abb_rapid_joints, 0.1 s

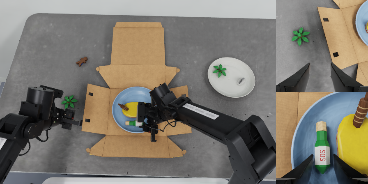R joints 36 105 61 -23 -25 -49, 280 -18 21, 3 55 -84, 100 -3 2, 30. L joints -13 63 55 -51 1 2, 266 235 151, 47 -13 -87, -27 -96 0, 31. Camera -1 -2 848, 45 0 -89, 0 -100 0
T_ROB_R: MoveAbsJ [35.9,104.7,60.5,-22.7,-24.7,-48.6], vmax, fine, tool0;
T_ROB_R: g_MoveTo 29.9;
T_ROB_L: MoveAbsJ [-12.8,63.4,54.9,-50.9,0.7,1.9], vmax, fine, tool0;
T_ROB_L: g_MoveTo 30.8;

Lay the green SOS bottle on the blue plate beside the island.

T_ROB_R: MoveAbsJ [35.7,104.5,60.6,-23.0,-25.5,-49.0], vmax, fine, tool0;
T_ROB_R: g_MoveTo 30.3;
T_ROB_L: g_MoveTo 31.7;
